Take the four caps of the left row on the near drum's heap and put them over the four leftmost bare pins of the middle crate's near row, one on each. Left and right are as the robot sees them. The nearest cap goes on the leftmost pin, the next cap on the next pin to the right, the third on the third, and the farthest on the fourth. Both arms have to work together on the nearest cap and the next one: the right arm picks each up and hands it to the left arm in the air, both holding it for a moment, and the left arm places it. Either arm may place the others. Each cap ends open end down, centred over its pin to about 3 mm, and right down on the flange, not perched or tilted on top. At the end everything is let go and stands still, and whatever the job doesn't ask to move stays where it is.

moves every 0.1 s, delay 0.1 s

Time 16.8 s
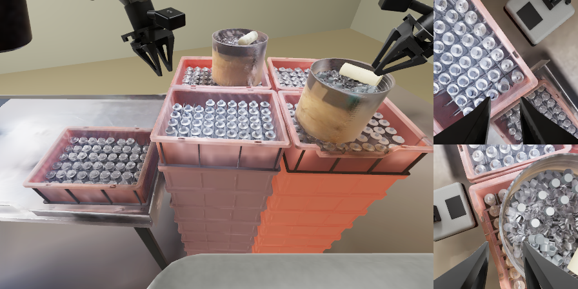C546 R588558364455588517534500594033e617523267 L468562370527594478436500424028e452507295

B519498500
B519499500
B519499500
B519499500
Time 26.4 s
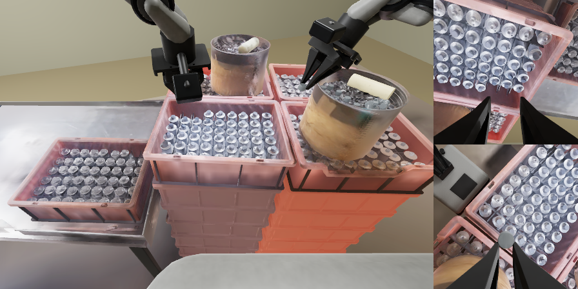C546 R543565356452586481435480573013e605517284 L484568348495597522402499482028e454485267

R470493501506493502500 L504498492507509504500
R467496500506491502500 L503499491509510505500
R471497500505492501500 L503500490507508504500
R470498499505492501500 L504499491507509504500
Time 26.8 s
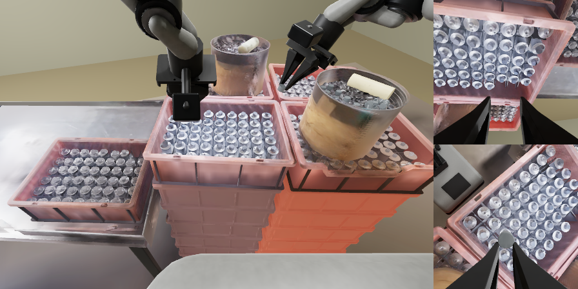C546 R533565355452585480429475566013e602518287 L487569344493595531400495494028e454483262

R467500500506491502500 L503498492510510505500e492496484
R471500500505492502500 L504500490507508504500e491498487
R470499499505492502500 L504499491507508503500
R467499500507491502500 L506496493510511504500
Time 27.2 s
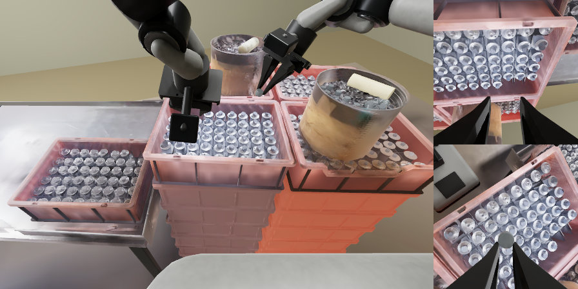C546 R522567354452585479423471557013e598521292 L488569341491590542401488505028e452482257

R472498500506492502500 L507498490507509503500
R471498500505492503500 L504500490508509505500
R469498501506492503500e484501512 L506499490511512506500
R471499501505493502500e484500511 L511500491510515506500e491501490
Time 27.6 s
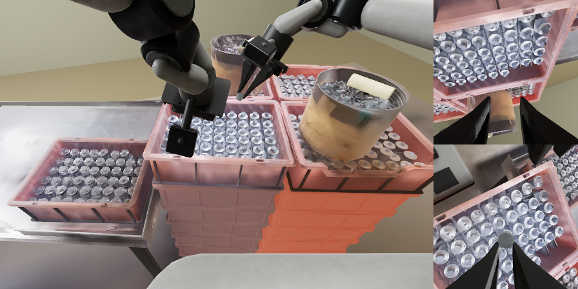C546 R510568353450584479419464546013e593523296 L492570336493584554404479520028e451481252

R476499499504494501500 L509498500511514506500e490503497
R487496502504497501500 L511496512511513505500
R494495503503499500500 L512497516510512505500
R498495504 L508499512506508503500
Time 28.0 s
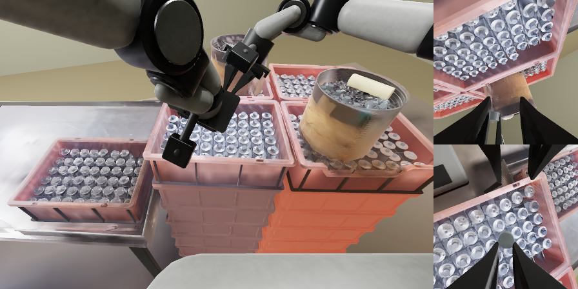C546 R504569352451584478417462540013e590524299 L496569340498574568412467533028e450481252

R499495504 L507499510503504502500
R500495503 L505498512502503502500e498503513
R501495503 L505498512502503502500e497503513
R501495503 L504499510502502501500
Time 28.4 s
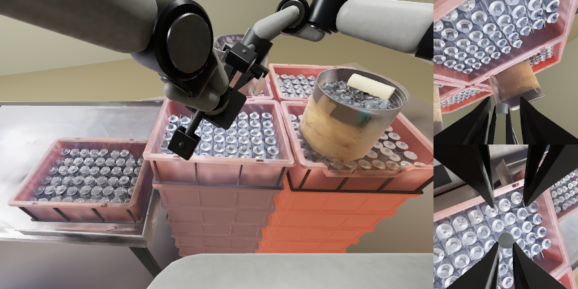C546 R504569352451585478416462540013e589524299 L499569343501572570415464538028e451482256

R500495503 L500498510
R500496502 L503497508502502502500
R500497501 L505496508502503502500
L505497508502502501500
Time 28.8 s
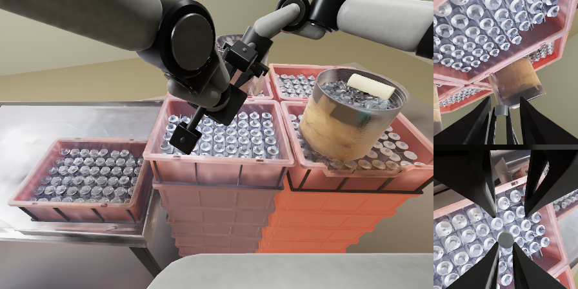C546 R504569353451585479416462539013e589524299 L499569346500570571416462538028e451483258

L504498507
L503498504
L502497502
L501497502
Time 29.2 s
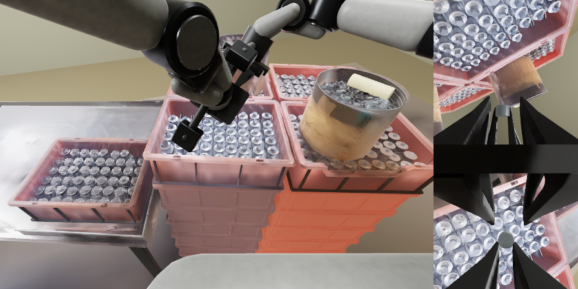C546 R503568353451585479416461539013e589524299 L500569347501570572416461539028e452483259

L501497502
L501497502
L501497502
L501498501
L501498501
hold
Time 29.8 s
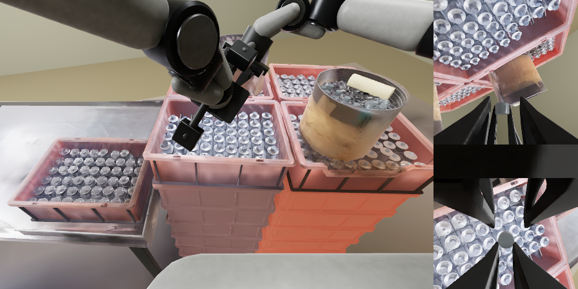C546 R503568353451585479416461539013e589524299 L500569348501569572416461538028e452483260

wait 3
L502498502
L504498504
L505498505
L505499504
L502499502
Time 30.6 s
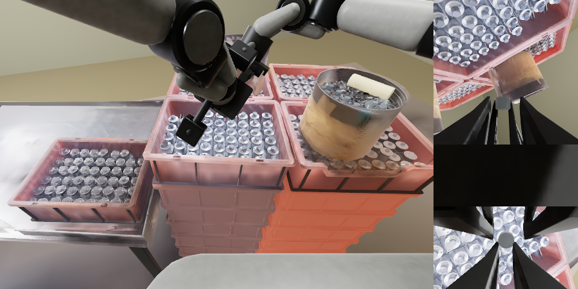C546 R503568353451585479416461539013e589524299 L502567351502568573417461539028e453483261

hold
L498501498
L499501499
L499501499
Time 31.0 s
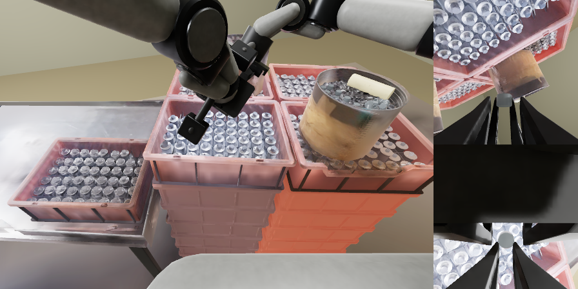C546 R503568353451585479416461539013e589524299 L503567351502569573416461539028e453483262

hold
hold
hold
L499499500500500500480
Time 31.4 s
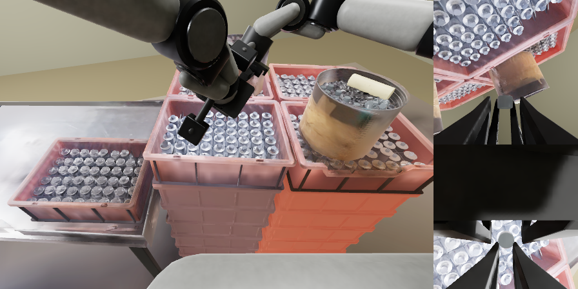C546 R503568353451585479416461539013e589524299 L502568350502569572416461539028e453483262

L499499500500500500480
L499498500500500500491
hold
L499498500500500500495
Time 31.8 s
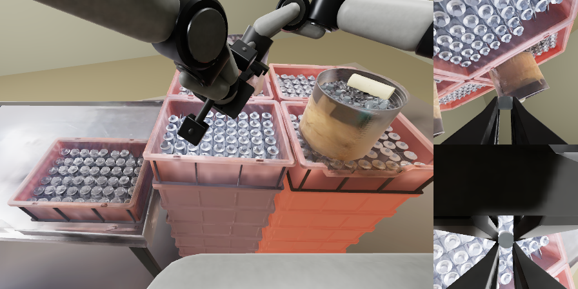C546 R504568353451585480417461539013e589524299 L502568350501569572416461539014e453483262

L499499500500500500495
L500499500500500500504
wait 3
R500499499500500500514
R500499500500500500512
R501499500500500500507
hold
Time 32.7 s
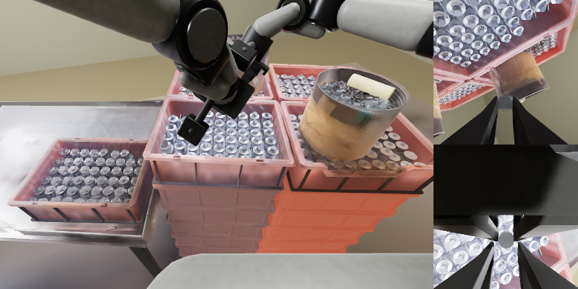C546 R504568353451585480417461539023e589524299 L502568350501569572416461539014e453483261

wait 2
R506498507499502500500 L495499491500498499500
R511498514499505501500 L490500483500495499500
R516497516498510501500 L486501476501489498500
R516497512496513501500 L485500477501485496500
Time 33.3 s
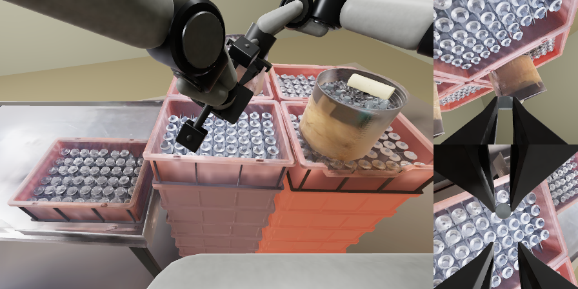C546 R506568357450585482419462544023e590523298 L500568345497569572413462533014e451482258

R519497509495517501500 L486502482501482495500
R517497503496518501500 L485503489501480496500
R516496501496519501500 L486506494501480496500
R518495503496520501500 L487508498501481495500e493506511
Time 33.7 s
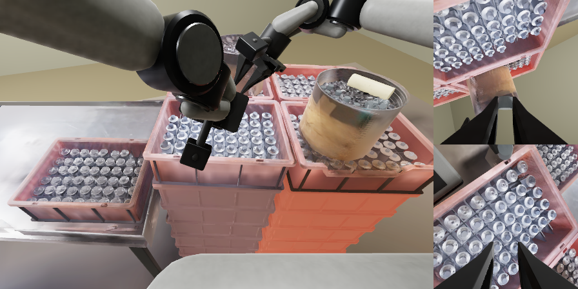C546 R513568359445583489434465566023e595520293 L495569340482567572406468507014e449483256

R519496503496520501500 L487511501500480495500e494507516
R518496502496519501500 L489511501499480495500
R517496502496519501500 L490508504500481495500
R518496503496519501500 L490510504500481495500
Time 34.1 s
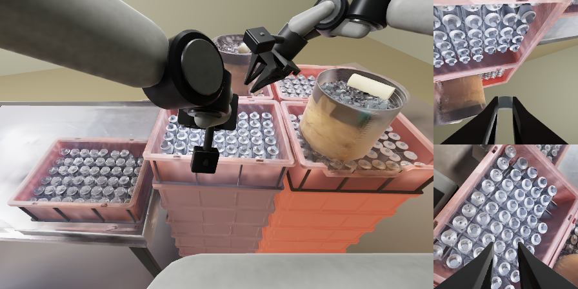C546 R520567361443582500455469584023e600515287 L489573341467569565406475479014e448485261

R518496502496519501500 L490510504501481495500
R518497502496520501500 L492509504501481496500
R517497502496519501500 L491509504500481496500
R517497502496519501500 L491510504500481495500
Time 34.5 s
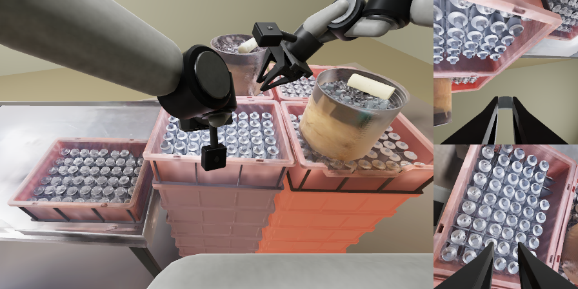C546 R527566362444582512484475595023e603511281 L483577343453571553416482449014e449489270

R517496502496519501500 L490511503500481495500
R517497501496519500500 L491510503500481495500
R518497502496519500500e506498492 L491509503500481495500
R517497501496519501500e506499493 L491510503500481495500
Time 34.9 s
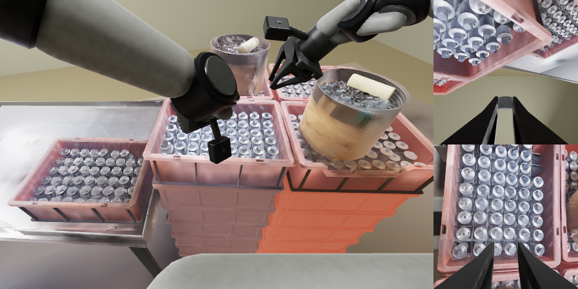C546 R533566362448583520507480598023e605509278 L478581345446573542430488430014e450492276

R517498502496520502500 L491510503500480495500
R518500501495520501500 L492510503500480495500
R518498501495519501500 L492510503500481495500
R518496501496518501500 L491511502500481495500
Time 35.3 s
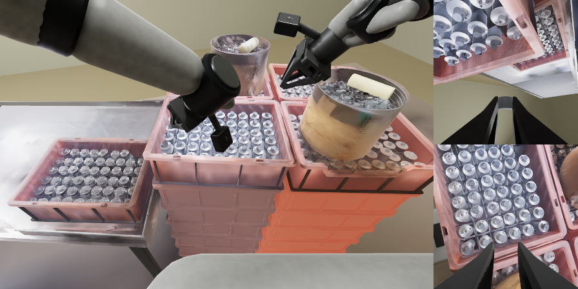C546 R540566363453584529534487593023e606508276 L474584347441576527452494412014e451497282

R525496503496519500500 L491511502500480495500
R530497504496519500500 L492510503500481495500
R535498504497519501500 L493510503500482495500
R539499504497518501500 L493510502499482495500e508507511
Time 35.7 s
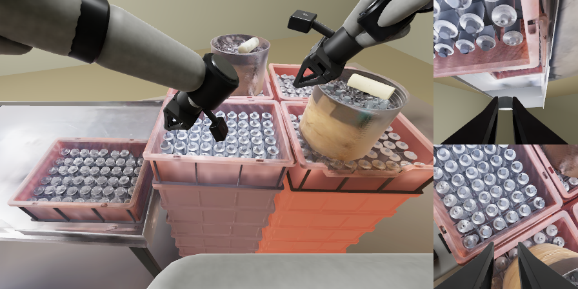C546 R552566364461585536559493580023e607508274 L468589349442581509482497402014e452502287

R530500503497513500500 L496507500499488497500e509502507
R529500503497512500500 L496506502501490498500
R533501503497515501500 L495510500501486496500
R531500503497513501500 L494509500500488496500
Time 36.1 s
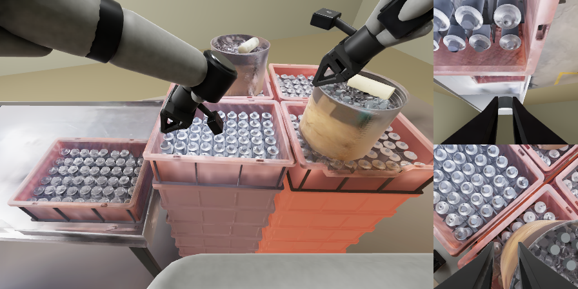C546 R562566366467586539572496570023e608507272 L465592349444583500499499400014e453505290

R531502502497513500500 L495512498500489497500
R529502502497513501500e505505499 L494514497500487496500
R524502501498510500500e505505499 L494513497500490497500
R518507500498507500500 L498514497500494498500e502506505
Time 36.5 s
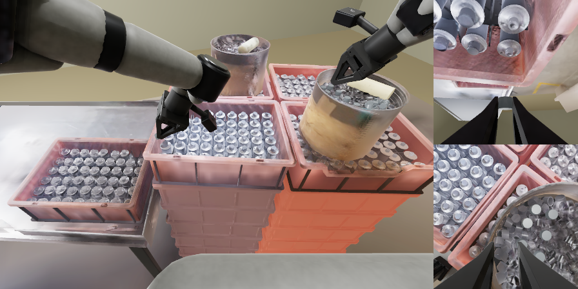C546 R573566367473587541582498558023e609508271 L463597348448585491514499401014e452509292

R513510499497506501500 L499515499500496498500e503507506
R512509500498506501500 L499514499500497499500
R507508499499503500500 L500514497
R503507499 L501512499
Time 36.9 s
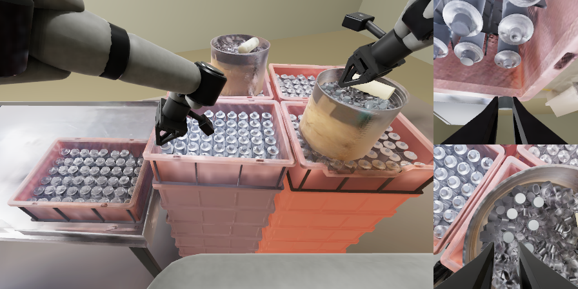C546 R577569367475588541585500553023e610510271 L461602348450586489519499402014e452513294

R503506499 L502509500
R503505500 L502508500
R503505500 L502507501
R503506499 L502507501
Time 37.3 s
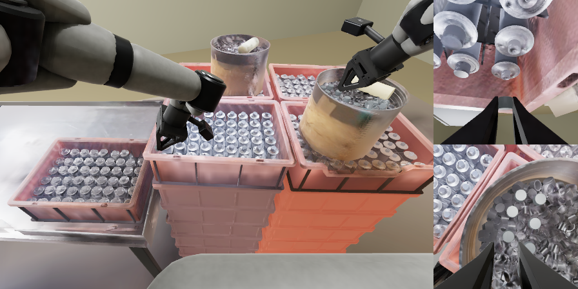C546 R577571367474588540585501553023e610510271 L461606347450586488519498402014e452515295

R503505499 L502506501
R503503500 L503503501
R502501500 L503500502
L503499502
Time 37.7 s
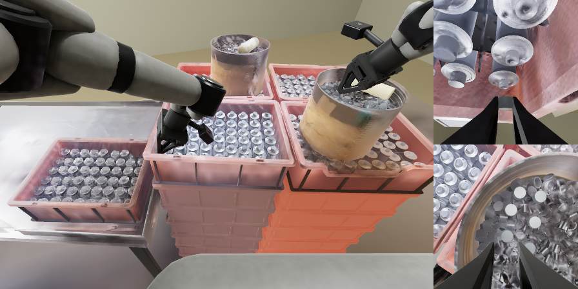C546 R577572367475588540585501552023e610511271 L461608347450586488520498402014e452517296

L502498502
L502499502
L502499502
L502499502
L502498501
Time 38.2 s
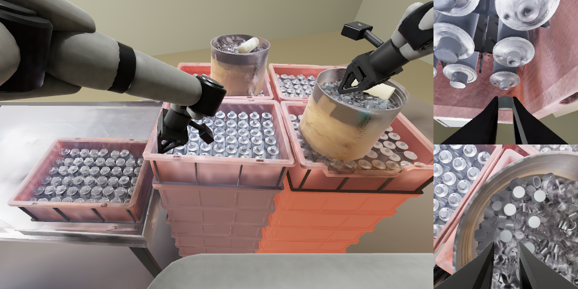C546 R578573367475588540586500552023e611511271 L462608347450586488519498402014e452517296

L501498501
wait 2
R500505500 L501500500
R500511500
R500513499 L501501500
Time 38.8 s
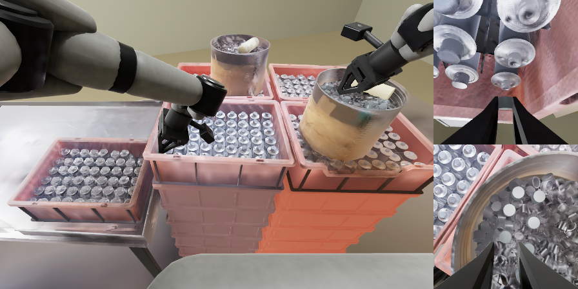C546 R577575367475588541586500552023e611511271 L462608347450586489519498402014e452517296

R501510500
R501506501
R500506500 L499500501
R500506500 L500500501
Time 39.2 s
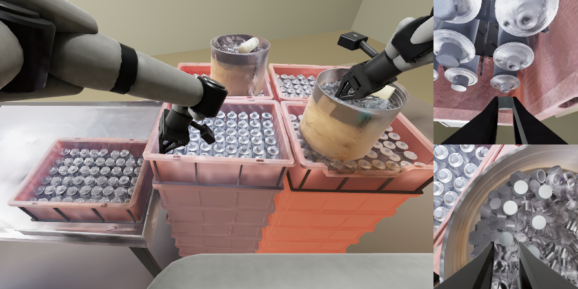C546 R578579367475588540586500552023e611513272 L462609348450586489519498402014e452517296

R500506500 L500501500
R501505500
R500502500
hold
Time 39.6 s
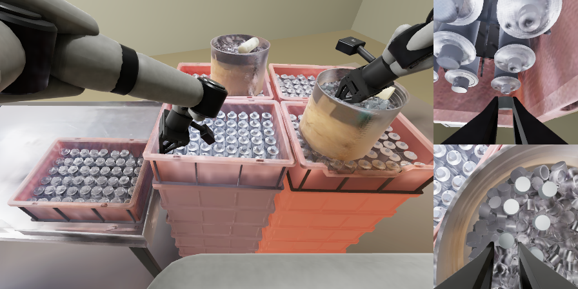C546 R578581367475588541586500552023e611513272 L462609348450586489519498402014e452518296

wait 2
L500500500
L500501500
L500502500
L500502500
L500501500
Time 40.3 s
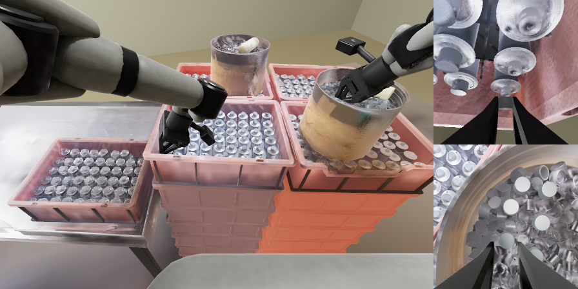C546 R578581367475588541586500552023e611513272 L462610348450586489519498402014e452518296

L500501500
L500502500
L500503500
L500504500
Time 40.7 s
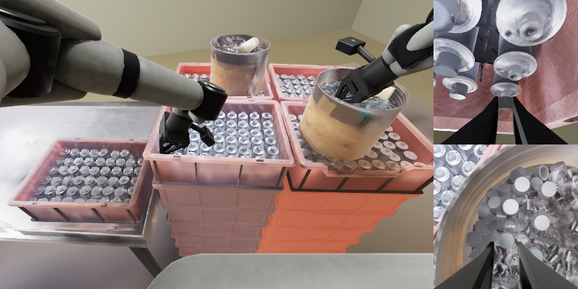C546 R578581367475588541586500552023e611514272 L462611347450586489519498402014e452519297

L500504500
L501502500
hold
hold
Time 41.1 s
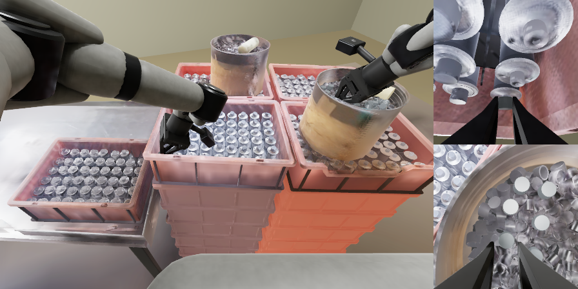C546 R578581367475588541586500552023e611514272 L462612348450586489519499402014e452520297

L500500500
hold
hold
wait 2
R500500500500501500486 L500499499500500500514
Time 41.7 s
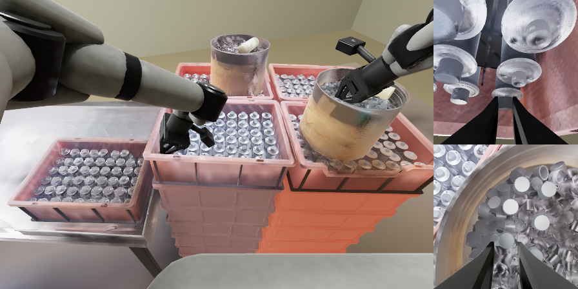C546 R578581367475588541586500552023e611514272 L462612348450586489519499402014e452520297

R500499500500501500486 L500499499500500500510
R499500499499500501492 L500499499500500500505
hold
hold
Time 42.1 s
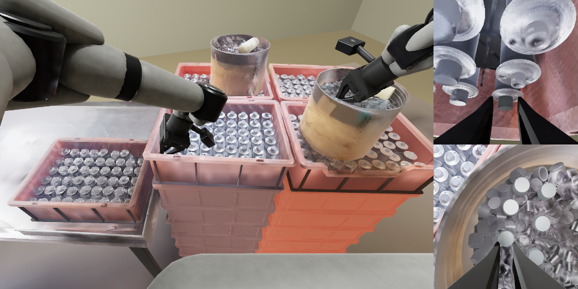C546 R578581368476588541586499552012e611514272 L462612348450586489519499402023e452520297

hold
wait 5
R500499499500500500512
R500499499500500500512
R499499499500500500509
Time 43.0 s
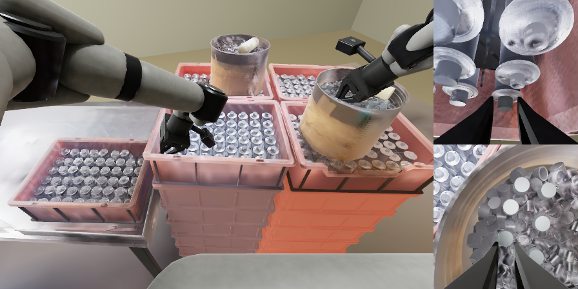C546 R578581368476588541586500551021e611514272 L462612348450586489519499402023e452520297

R499499500
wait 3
R499499501
R498499503
R498499502
R498499502
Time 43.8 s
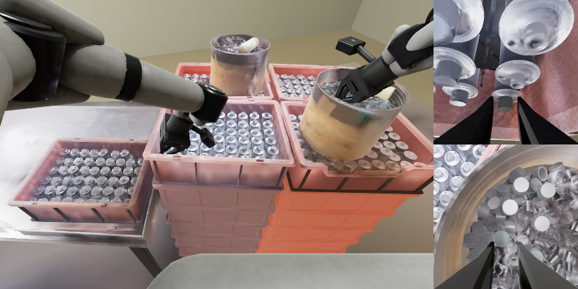C546 R578581368476588541586500551023e611514272 L462612348450586489519499402023e452520297

R498499501
R498499501
R498499501
R498499501
R498499501
R498499501
R496496501
R494492501
R494495502
R495499503
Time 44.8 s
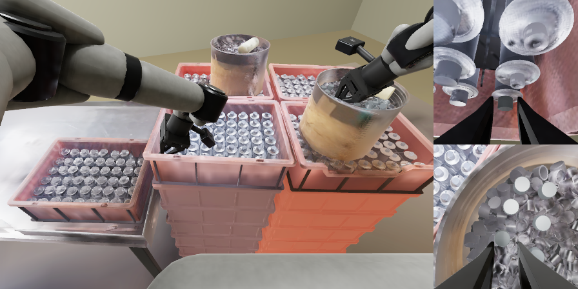C546 R577581367476588540586500551023e611514273 L462612348450586489519499402023e452520297

R496499503
R496499502
R496499502
R497499502
R497499502
R497499502
R497499502
R497499502
R497499502
R495494503
R494488504
R494489504
R495489504
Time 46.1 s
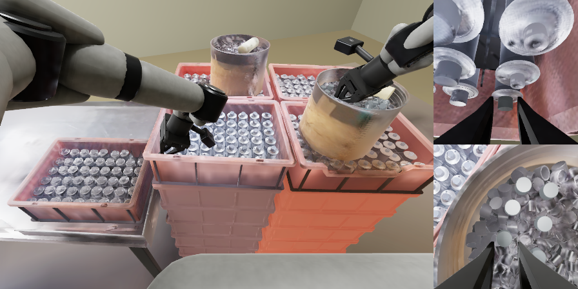C546 R577581367476589539586500551023e611514273 L462612348450586489519499402023e452520297

R497490504
R497490504
R498490504
R498490505
R498492504
R498494503
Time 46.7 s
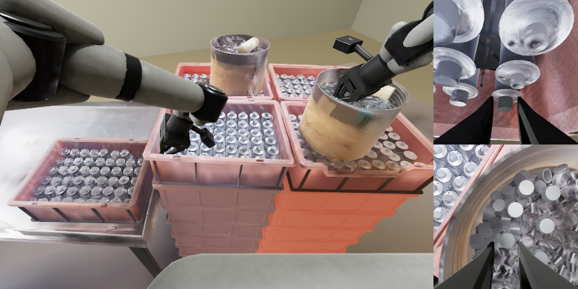C546 R576579368476588540586500551023e611513273 L462612348450586489519499402023e452520297

R499497501
R499497501
R500498501
R500498501
hold
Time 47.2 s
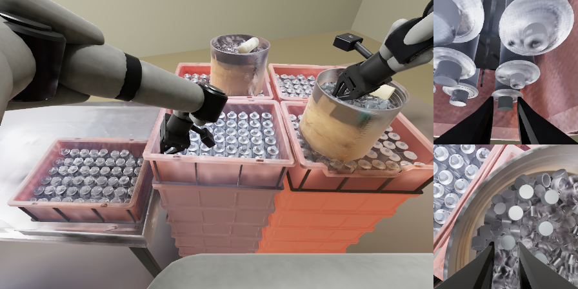C546 R576579368475588541586500551023e611513273 L462612348450586489519499402023e452520297

hold
R500502500
R501505500
R501507500
R502506500
R502504500
R501502500
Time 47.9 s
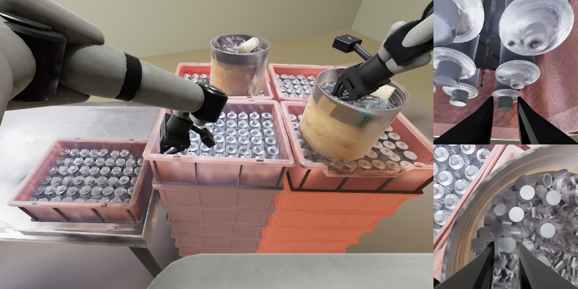C546 R576580368475588541586501551023e611514273 L462612348450586489519499402023e452520297

R501502499
R502502499
R502502500
R502501500
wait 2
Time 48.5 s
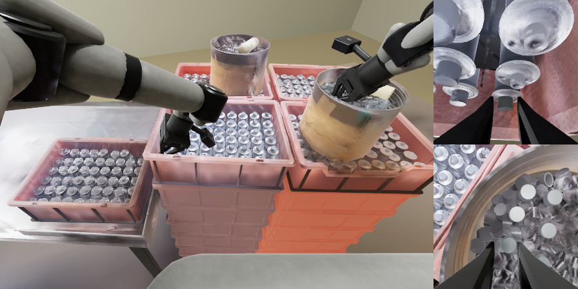C546 R576581368475588541586500551023e611514274 L462612348450586489519499402023e452520297

hold
R502499499
R503499498
R503499499
R503499499
R502499499
R502499499
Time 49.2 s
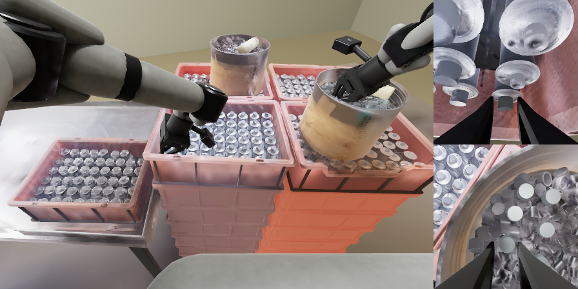C546 R576581368476588541586500551023e611514273 L462612348450586489519499402023e452520297

R502499499
R501499499
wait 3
R500499499499500500486
R500499500499500500486
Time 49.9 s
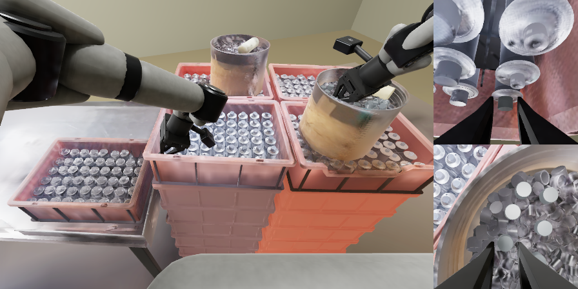C546 R577581368476588541586500551016e611514273 L462612348450586489519499402023e452520297

R499498500500500500493
R499498500500500500495
R500498500500500500495
R499498500500500500495
R499499500500500500504
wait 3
R499488500500499500500 L504489501500503501506
R499478500 L507479502500506502506
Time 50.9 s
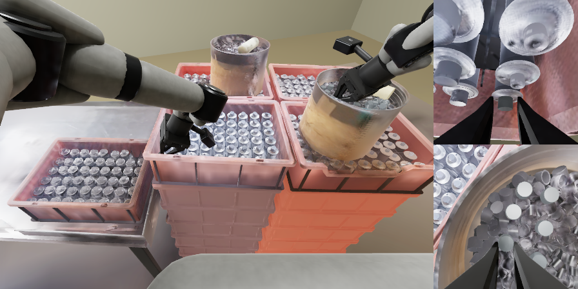C546 R577580368476589540586500551014e611513273 L463612348450586490518499402025e453518297

R493467502502494500500 L510468503500510503500
R489461503504490500500 L511465504499514503500
R485467501505485499500 L511467503499516504500
R480473499505482499500 L508470501500517505500
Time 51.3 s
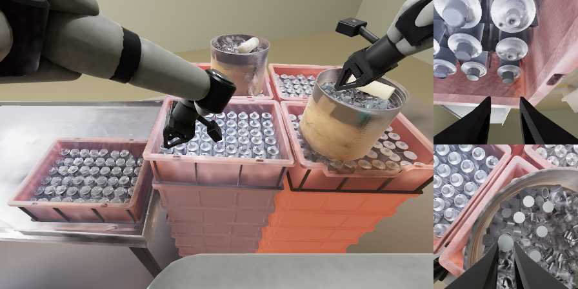C546 R571567367470587538576498565014e610510271 L469598349445584501496499400028e455509293

R478481499505481500500 L507477497499517506500
R477487498506481500500 L506480496499517505500
R476492496506480499500 L506484495499517505500
R475496495505480499500 L505486495500517505500
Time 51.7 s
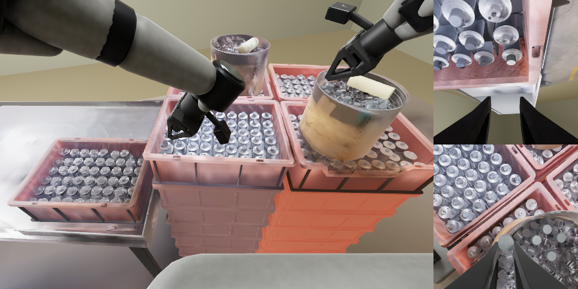C546 R563563367461585536558492581014e610508270 L472592347442580512474496403028e456501288

R475498494504480499500 L506487495500518505500
R475498494505480499500 L507486495500518505500
R475498495505480499500 L507486496500518505500
R474499494504480499500 L507486496500518504500
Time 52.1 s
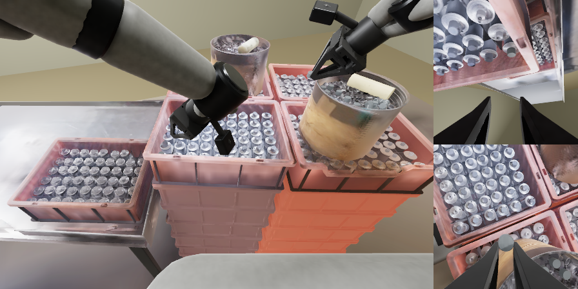C546 R553562364453583530533485593014e610509270 L476588345442577526450492414028e456495283

R474500494504480499500e502508507 L506487495500518504500
R471500493504479500500e502509509 L506486495500517505500
R472500494504479500500 L507486495500517505500
R473500494504479499500 L508486495500518504500
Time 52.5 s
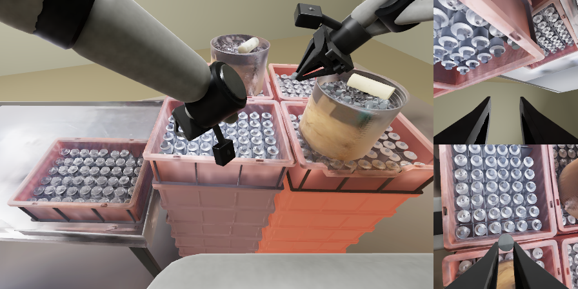C546 R543562362447582520505479598014e610511273 L480584342446574540430487430028e455490276

R472501494505479500500 L507487495500518504500
R473501495505479500500 L507487495500518505500
R475504495504480499500 L507487495500518505500
R474503495504480499500 L507487495500517504500
